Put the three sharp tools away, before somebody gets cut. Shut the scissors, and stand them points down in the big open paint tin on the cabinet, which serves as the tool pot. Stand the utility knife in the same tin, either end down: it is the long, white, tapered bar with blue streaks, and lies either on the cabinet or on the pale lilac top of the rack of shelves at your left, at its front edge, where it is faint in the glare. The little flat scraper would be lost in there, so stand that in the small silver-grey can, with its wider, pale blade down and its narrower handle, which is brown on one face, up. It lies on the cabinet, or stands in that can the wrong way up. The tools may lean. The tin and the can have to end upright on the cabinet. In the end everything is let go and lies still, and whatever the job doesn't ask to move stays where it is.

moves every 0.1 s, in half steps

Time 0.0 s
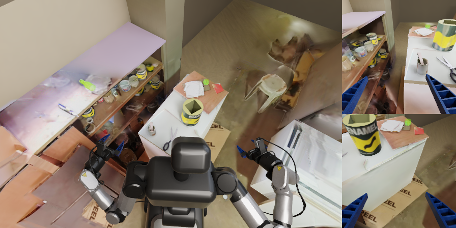C561 R612756338472560575594500535102e605717226 L408755346541526587590500457102e421765246

L511498505498504506500
L520496508497510510500
L545494518492522519500e449456489
L563494526488530526500e427438492
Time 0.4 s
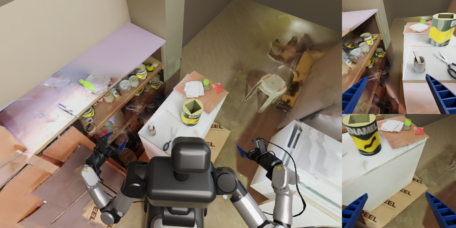C561 R612756338472560575594500535102e605717226 L414753349547533582585507448102e414760247

L586502526483542535500
L595502531484546539500
L603502532486550540500e397408563
L604506528488550538500e400390580
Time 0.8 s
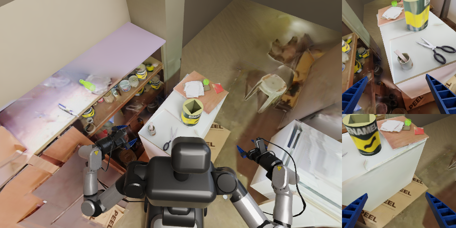C561 R612756338472560575594500535102e605717226 L433753356558556559560520422102e395744258

L609512521490550539490
L611508521496550541490
L612508516505548539488
L610510509510548536493
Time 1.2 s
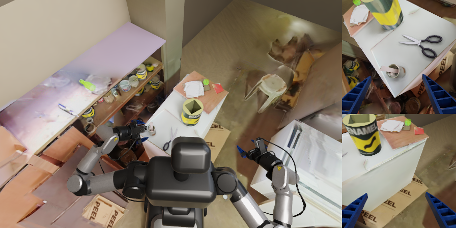C561 R612756338472560575594500535102e605717226 L457755360557572538522532408089e384721280

L599518499511544531491
L585524495513540527493
L572532491513538525490
L560540489513536525493
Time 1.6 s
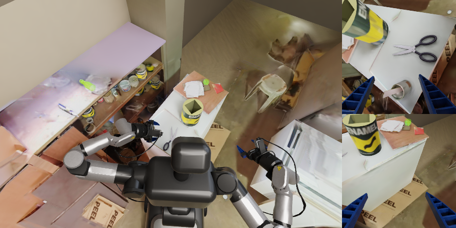C561 R612756338472560575594500535102e605717226 L475759360554578531488543411077e390689298

L555554485511536526491
L556566482510538528494
L563566480512546529493
L563568480515548532500
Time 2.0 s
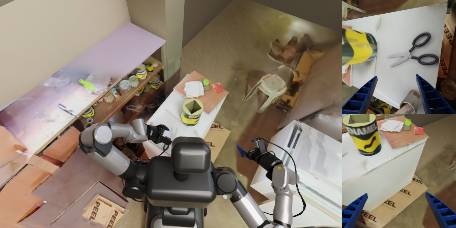C561 R612756338472560575594500535102e605717226 L489771357547585524456546423067e421661314

L554566487517550532500
L542572498526556537500e494580601
L535574496525556535500e399618611
L538584485522564536500e385632628
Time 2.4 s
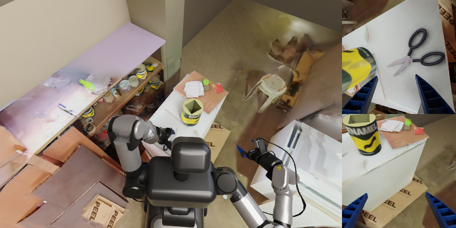C561 R612756338472560575594500535102e605717226 L495779358540589524432546444066e450656321

L534606473522580544500e412640636
L526626464523592555500e436650641
L510642453523602568500e470652639
L493656439523610582500e481672645
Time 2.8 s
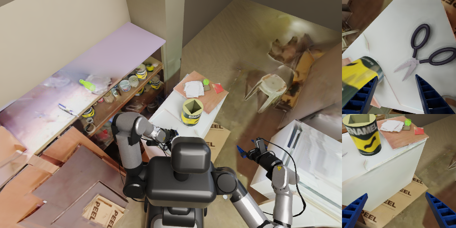C561 R612756338472560575594500535102e605717226 L501784360539588528420547463066e451662329

L474660429521610594500e472696646
L452664416518610606500e459730646
L434654407510600610500e456730631
L420642398502588609500e453728613
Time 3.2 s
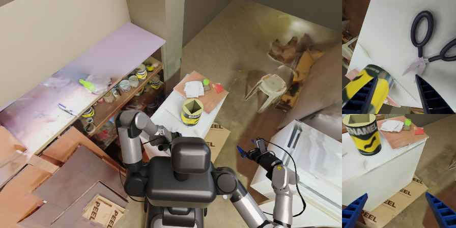C561 R612756338472560575594500535102e605717226 L506793363533587537408539490066e449675339

L416622393490574600500e456698589
L418600393482560586500e461662565
L429574403478546566500e470622543
L451548422478532544500e480582525
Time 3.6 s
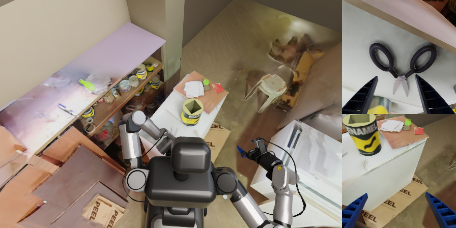C561 R612756338472560575594500535102e605717226 L496805353508595529401504515066e446693348

L480522456486514519500e488542511
L501504490
hold
hold
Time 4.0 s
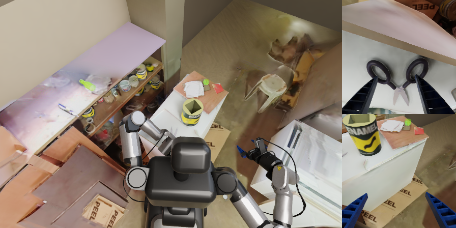C561 R612756338472560575594500535102e605717226 L495807350505597525402500518066e444697350

hold
L498502501
L497504503500496500500
L497506503
L498506501
L498508499
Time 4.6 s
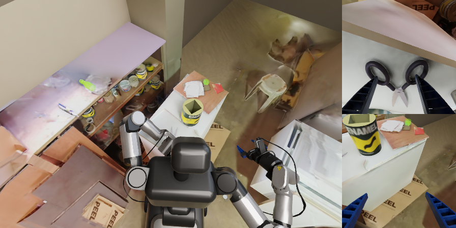C561 R612756338472560575594500535102e605717226 L495807350504597525401500516066e444698350

L498508501
L498508501
L500508500
L500508500
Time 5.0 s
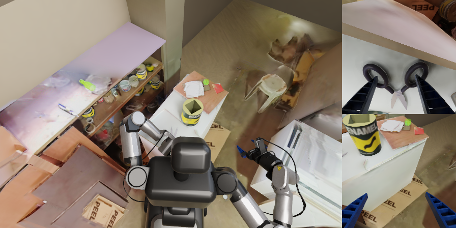C561 R612756338472560575594500535102e605717226 L494809350504597525401500516066e444700350

L502508501
L500508500
L500508500
L502508501
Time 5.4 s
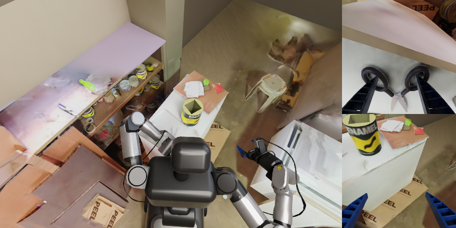C561 R612756338472560575594500535102e605717226 L494811350504597525401500516066e443703351

L502506501
L502506501
L500500500
hold
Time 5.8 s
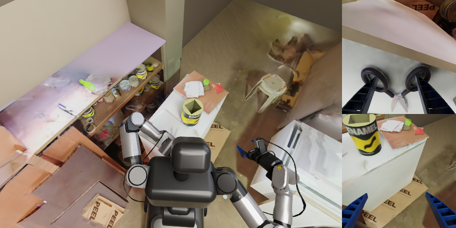C561 R612756338472560575594500535102e605717226 L495811350504597526401500516066e442705351

hold
hold
L500500500500500500460
L500500500500500500460
L500500500500500500460
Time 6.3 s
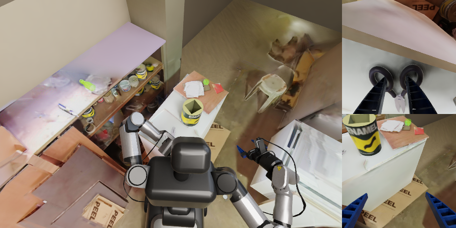C561 R612756338472560575594500535102e605717226 L495811350504597526401500516028e442705351

L500500500500500500468
L500500500500500500478
L500500500500500500478
L500492500500500500478
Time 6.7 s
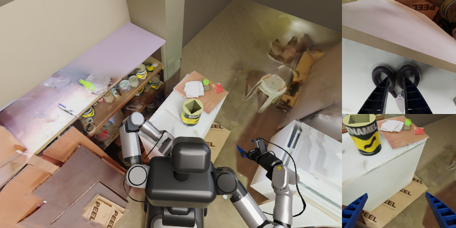C561 R612756338472560575594500535102e605717226 L494811350504597525401500516023e442704350

L499482502
L500462513503492490490
L500448521506484481490e465444483
L496438532506476468490e432438469
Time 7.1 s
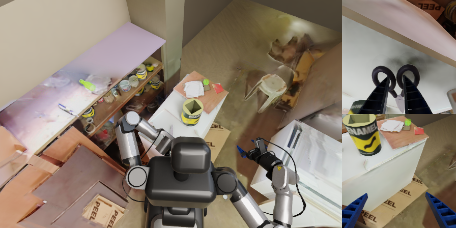C561 R612756338472560575594500535102e605717226 L494803352512595527401510507023e435698347

L489432543506472460490
L480430544502470453490
L479430540499470448490e369478416
L468424543500468446490e375480395
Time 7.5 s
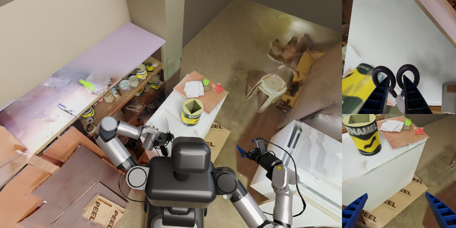C561 R612756338472560575594500535102e605717226 L491788361539586534412545487023e410692333

L460418540502472444490
L452408540502470444490
L447406536502470444490
L452402535500468446490
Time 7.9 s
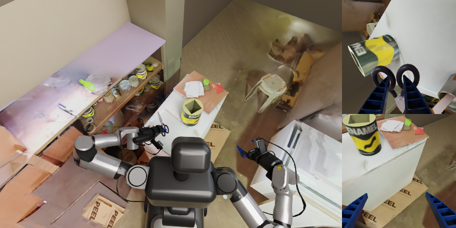C561 R612756338472560575594500535102e605717226 L483768369563564545442577472023e390693307

L453406532495466448490
L468410530490468451490
L477418526486468452490
L489428522482474455490
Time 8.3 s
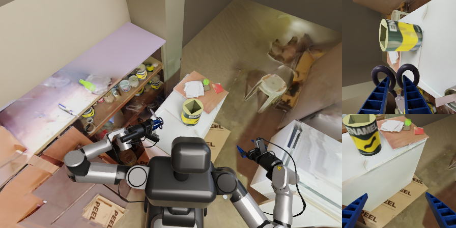C561 R612756338472560575594500535102e605717226 L477751374570544556482587454023e385694291

L497440518483478461490
L502450515485482466490
L504454514489484467490
L509458513491486468490
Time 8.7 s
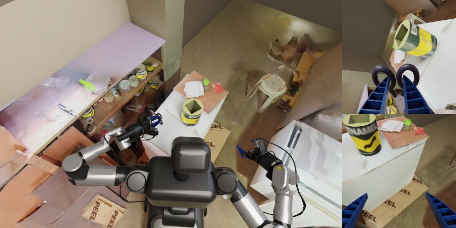C561 R612756338472560575594500535102e605717226 L477741377573533560510582443023e384698288

L512460514494490471490e485568493
L523460515494492471490e489572507
L528458519491492468490e493574517
L544452522494496467490e501556538
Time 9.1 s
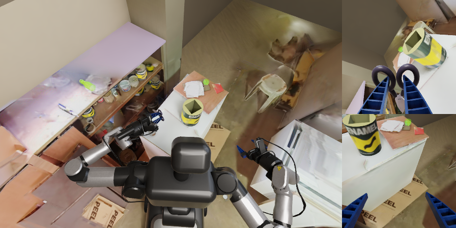C561 R612756338472560575594500535102e605717226 L480735380574523563529574440023e383712289

L545456524495498469490
L549458532491500474490
L550462534488500478490e517552566
L555462540487500481490
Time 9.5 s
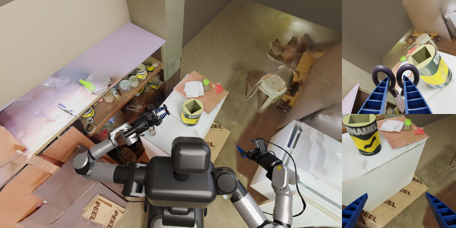C561 R612756338472560575594500535102e605717226 L489728387576515563542562434023e386723301

L560464543486500483490
L571460549481500486490
L578462553476500489490
L590458555472500489490
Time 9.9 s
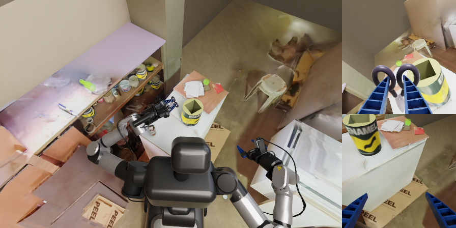C561 R612756338472560575594500535102e605717226 L503723398577519561549545425023e397730321

L600462556467498492490
L616466552465498491490
L623474550461496490490
L612486543465494491490
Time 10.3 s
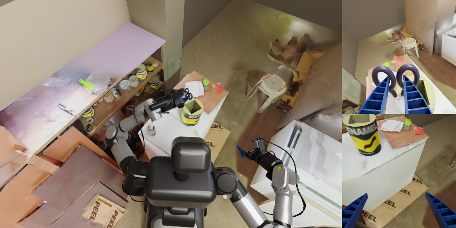C561 R612756338472560575594500535102e605717226 L526719409576530557554519418023e420728342

L600490537471494491490
L570498526479496494490
L545500516487496496490
L520498508494498498490
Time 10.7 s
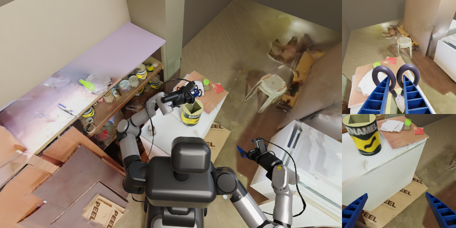C561 R612756338472560575594500535102e605717226 L539719414576535555557506418023e434725349

L508496502
L499496502
hold
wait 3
L502510501
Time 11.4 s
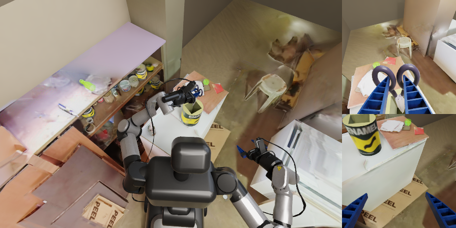C561 R612756338472560575594500535102e605717226 L539719414576535555557506418023e435725349

L504524501
L507560504
L511582505
L511600505
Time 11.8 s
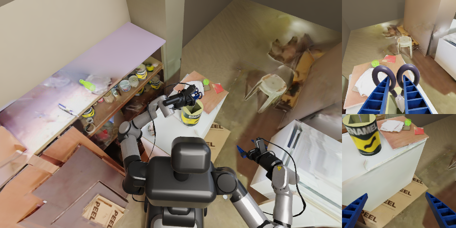C561 R612756338472560575594500535102e605717226 L541730416576534555557506418023e435732347

L511602504
L507604504
L504602501
L498596499
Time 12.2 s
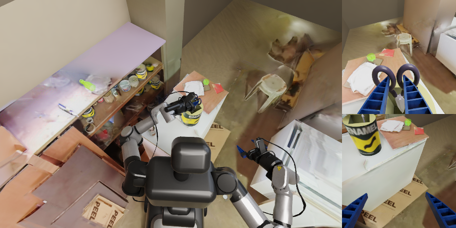C561 R612756338472560575594500535102e605717226 L542750416576534555557506418023e435742344

L497594497
L497578497
L499566496
L499540498
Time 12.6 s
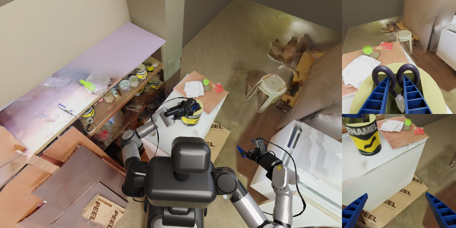C561 R612756338472560575594500535102e605717226 L541764416576535555557506418023e435749340

L499526498
L500510500500500500514
L502506499500500500511
L502504499500500500508
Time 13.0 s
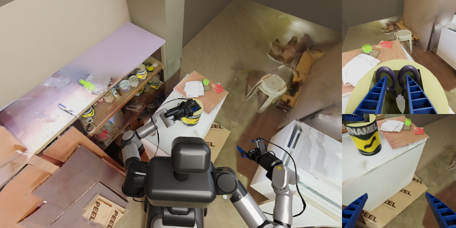C561 R612756338472560575594500535102e605717226 L541766416576535555557506418033e435750340

L501504498
L498504499
L498504499
L498504499
L498504499
L500504500
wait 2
L495500494
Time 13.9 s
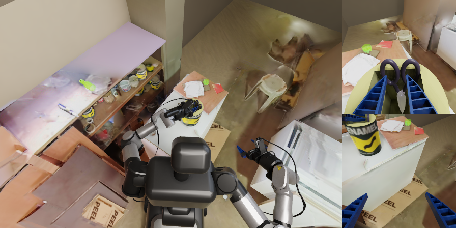C561 R612756338472560575594500535102e605717226 L541766416576535555557506418033e435750339

L492496491
L475486486
L463476478498498499500
L439468473491494501500
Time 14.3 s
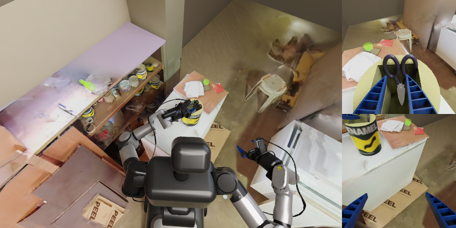C561 R612756338472560575594500535102e605717226 L535763412575536555558504418033e429749337

L422460468487490502500
L401466468480482504500
L392478465475478507500
L383500464470472510509
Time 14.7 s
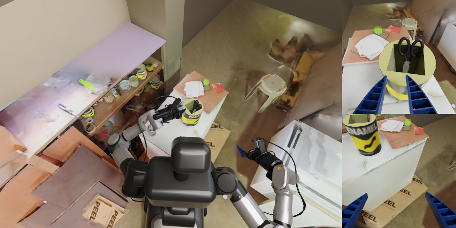C561 R612756338472560575594500535102e605717226 L514758405565549558569493428035e415744333

L380516463467466511509
L379528459469462511510
L379530457471460512506
L383534452471458512506
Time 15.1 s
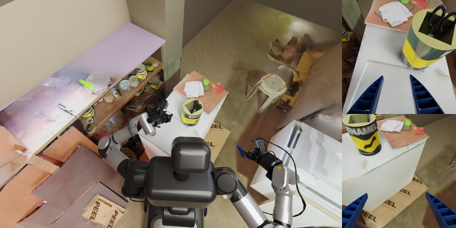C561 R612756338472560575594500535102e605717226 L488764396543568560588485454047e405739327

L383534452473456513500
L387540451475456513500
L391544452476456511500
L413552463481464509500e473486473
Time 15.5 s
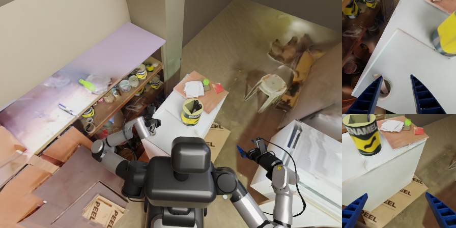C561 R612756338472560575594500535102e605717226 L465773386518581555598487487049e398735322

L430560476483470507500e482492478
L456560493488482507500
L475554507493490504500
L493540508
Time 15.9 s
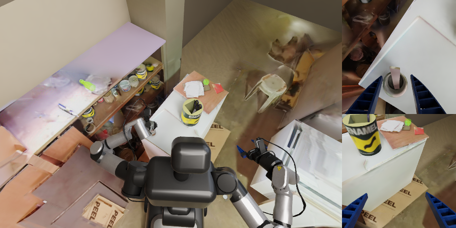C561 R612756338472560575594500535102e605717226 L457784386509586551599490500049e397736319

L498526508
L501512504
L500506500
hold
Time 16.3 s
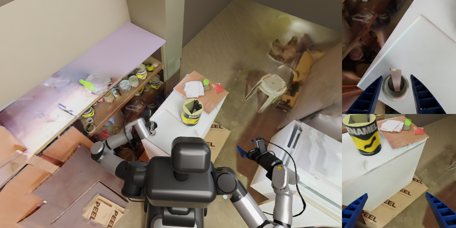C561 R612756338472560575594500535102e605717226 L457786386508586551599490501049e397737318

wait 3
L500506500502502499500
L499510502504506495500
L497518503504510495500
L494524505504508495500
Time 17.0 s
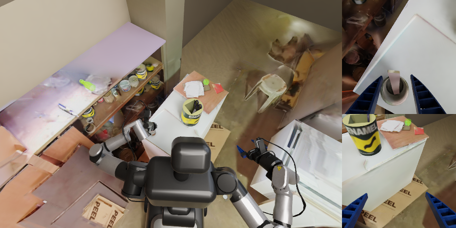C561 R612756338472560575594500535102e605717226 L458789387514584552599486495049e395738315

L494520505
L496512505
L501504504500500500460
L499502502500500500460
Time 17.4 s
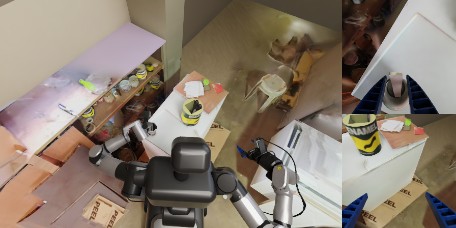C561 R612756338472560575594500535102e605717226 L457791388515584552599486494027e395739314

L499498502500500500466
L499498502500500500482
L499500502500500500482
L499500502500500500482
L499488504
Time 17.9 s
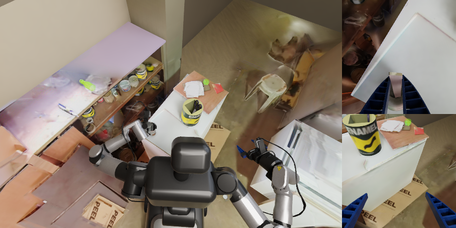C561 R612756338472560575594500535102e605717226 L458791388515584552599486494019e395738314

L498478506
L495452515
L496434520
L499414525
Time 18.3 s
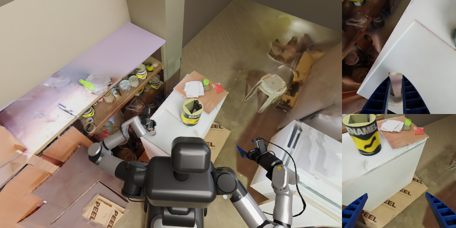C561 R612756338472560575594500535102e605717226 L457782390515584551599486494019e395734318

L501408525499498498490
L512426516488494492490
L524448505479490487490
L542488492466482481490
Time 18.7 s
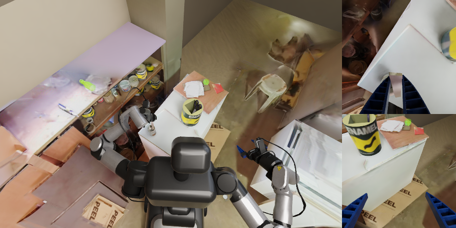C561 R612756338472560575594500535102e605717226 L460770391518589541598478503019e400730326

L553516485456474478490
L561546479450472480490
L560560481448470484490e557502547
L561574479447466488490e558502543
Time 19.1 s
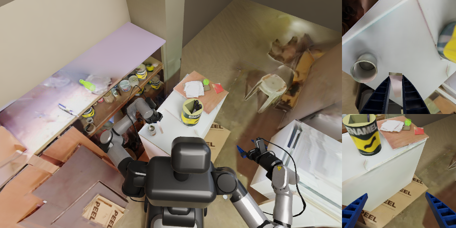C561 R612756338472560575594500535102e605717226 L473781387525596511590472534019e412733336

L555578483450462493490
L551582478451464497490
L543582476451464502490
L530576478461470505490
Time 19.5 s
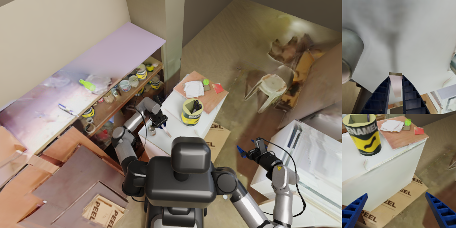C561 R612756338472560575594500535102e605717226 L482798382527595484576489564019e425738342

L519572481469478507490e547508517
L506556487480488504490e530500511
L499540496493496504490
L501522498
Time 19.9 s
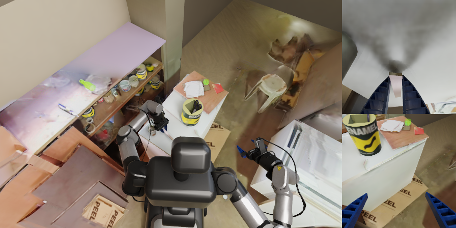C561 R612756338472560575594500535102e605717226 L484809380526593475571499571019e431739344

L501512498
L498506499500500500524
L500502500500500500524
L500500500500500500519
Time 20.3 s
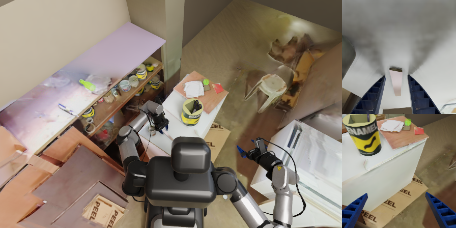C561 R612756338472560575594500535102e605717226 L484810380526593475571500571040e431740344

Le499490504
Le499490504
L497498503
hold
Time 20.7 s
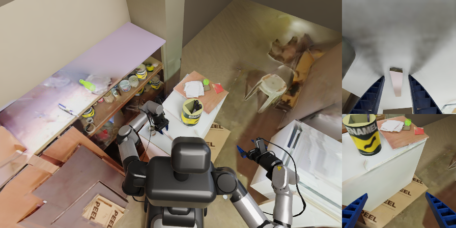C561 R612756338472560575594500535102e605717226 L484810380526593475571500571042e431739344

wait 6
L500494500
L502490499499500502500
L512486493505498510500
L521484487509498517500
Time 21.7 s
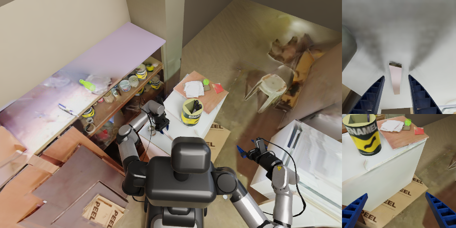C561 R612756338472560575594500535102e605717226 L485808379521595477569502572042e431738345

L529488480517502526500
L535492475522502532500
L542496465530504532500e530476518
L539500462536506534500e538474518
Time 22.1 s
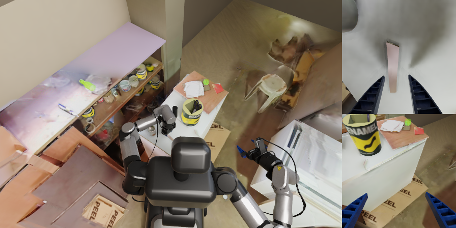C561 R612756338472560575594500535102e605717226 L492807374499600496567504574042e436735347

L528504463534510531500
L523504465532510525500
L514502475524508518500
L510502482515506511500e526474510
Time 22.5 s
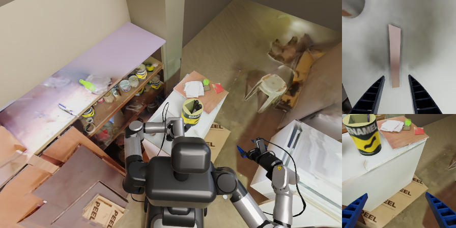C561 R612756338472560575594500535102e605717226 L496808368483597516570501572042e444733349

L504500493509502505500e512474508
hold
hold
hold
L498502499
